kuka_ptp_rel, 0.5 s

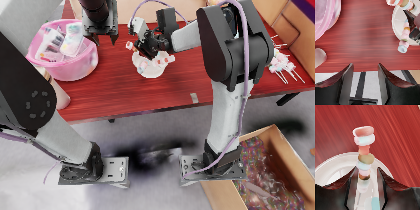R joints 18 115 70 11 -32 -43, 471 42 83, 49 73 -48, 87 -36 34, 33. L joints -11 93 94 -64 -10 -11, 355 146 226, 48 9 -87, 6 -100 -7, 43. Camera -83 -3 566, 50 -3 -87, -3 -100 1

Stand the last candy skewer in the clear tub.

R: PTP_REL {A1 -0.29, A2 -3.17, A3 -0.78, A4 -2.71, A5 -0.16, A6 -0.08}
R: GRIP(42.8)
L: GRIP(42.5)
